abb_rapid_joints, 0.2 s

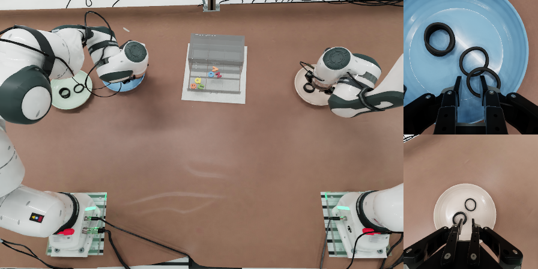R joints 10 12 2 -142 -52 158 103, 491 -437 60, 26 -25 -93, -68 -73 0, 28. L joints -16 30 -5 -120 54 150 -111, 583 350 28, 31 29 -90, 67 -74 0, 28. Camera -44 20 1046, 32 3 -95, 0 -100 -3
T_ROB_R: MoveAbsJ [9.5,11.7,2.2,-142.2,-52.2,158.1,102.7], vmax, fine, tool0;
T_ROB_R: g_MoveTo 27.6;
T_ROB_L: MoveAbsJ [-15.5,30.2,-4.6,-119.6,53.6,150.0,-110.7], vmax, fine, tool0;
T_ROB_L: g_MoveTo 27.9;

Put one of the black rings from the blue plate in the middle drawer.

T_ROB_R: MoveAbsJ [11.0,13.8,0.7,-140.4,-56.2,158.1,106.5], vmax, fine, tool0;
T_ROB_R: g_MoveTo 27.7;
T_ROB_L: g_MoveTo 28.0;
